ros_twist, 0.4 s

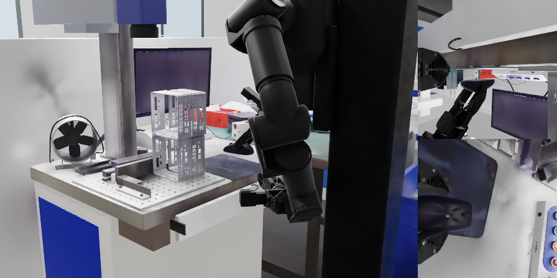R 312 -117 51, 63 13 -77, 21 -98 0, 58. L 140 -17 -3, 81 -58 0, 0 0 100, 0. Camera -657 1115 456, 66 -72 -23, -74 -67 0

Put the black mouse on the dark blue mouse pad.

right_twist: {linear: {x: 0.013, y: 0.081, z: -0.032}, angular: {x: -0.02, y: -0.01, z: 0.06}}
right_gripper: {position: 0.017}
left_twist: {linear: {x: 0.000, y: 0.000, z: 0.000}, angular: {x: 0.00, y: 0.00, z: 0.00}}
left_gripper: {position: 0.000}
